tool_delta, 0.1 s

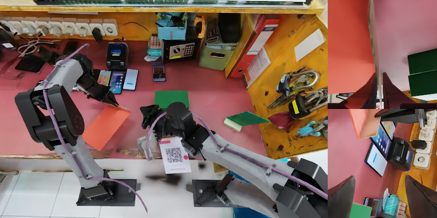R -72 522 240, -88 36 30, -26 -91 33, 55. L -225 598 329, 31 95 -6, 45 -8 89, 6. Camera 694, 1 89 45, 100 -1 0

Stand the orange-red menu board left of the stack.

R535473526500510472501 L488530487497497468494
